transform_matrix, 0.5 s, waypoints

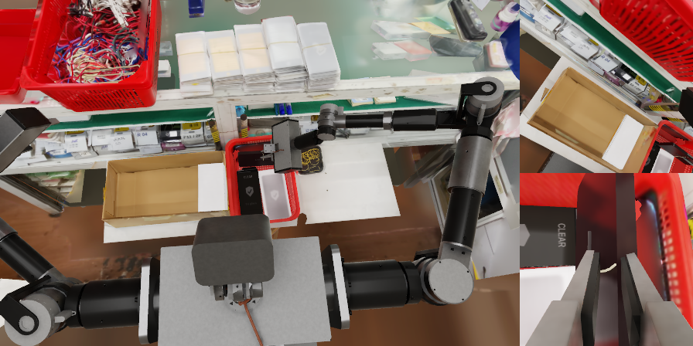R 453 -72 144, 19 56 -81, 97 -2 22, 10. L 360 432 538, 57 -1 -82, 50 -79 35, 82. Camera -33 -34 1250, 36 -2 -93, -7 -100 -1
right matrix: -0.112 0.974 0.195 0.453 0.829 -0.016 0.559 -0.072 0.548 0.224 -0.806 0.144; gripper: 0.010
left matrix: 0.654 0.500 0.568 0.360 0.613 -0.790 -0.011 0.432 0.443 0.355 -0.823 0.538; gripper: 0.082

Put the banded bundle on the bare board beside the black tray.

right matrix: 0.014 0.985 0.173 0.420 0.826 -0.109 0.552 -0.158 0.563 0.135 -0.815 0.225; gripper: 0.000
left matrix: 0.655 0.499 0.568 0.360 0.613 -0.790 -0.011 0.432 0.443 0.355 -0.823 0.538
